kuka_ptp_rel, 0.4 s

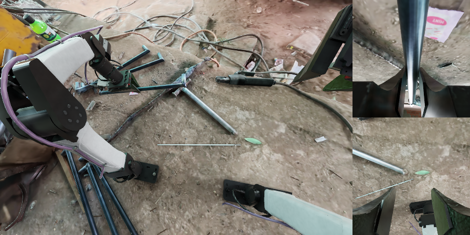R joints 0 90 112 -88 3 14, 293 -231 295, 40 -5 -91, -24 -97 -6, 55. L joints 20 113 86 -67 7 -81, 347 295 64, -1 -14 -99, 98 20 -4, 19. Camera 94 6 551, 28 16 -95, 17 -98 -11

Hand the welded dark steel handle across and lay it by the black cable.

R: PTP_REL {A1 3.80, A2 1.73, A3 -0.38, A4 -0.08, A5 1.33, A6 13.77}
R: GRIP(54.8)
L: PTP_REL {A1 -9.05, A2 -4.58, A3 -1.02, A4 -0.10, A5 -0.19, A6 -6.90}
L: GRIP(0.0)
